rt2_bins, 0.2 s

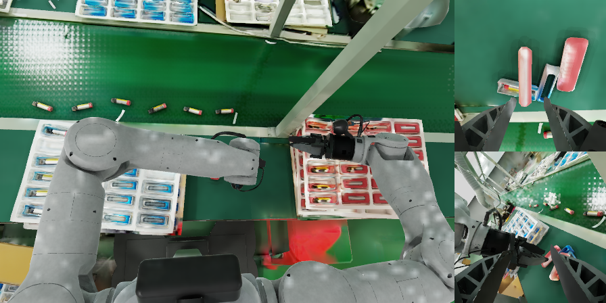R 367 -304 226, 21 93 -30, 56 -37 -74, 52. L 344 -168 95, 26 -16 -95, 17 98 -12, 40. Camera 132 2 971, 26 -14 -95, -4 -99 14

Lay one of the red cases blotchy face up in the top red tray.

0 128 128 128 128 128 128 94 129 126 125 131 123 118 128
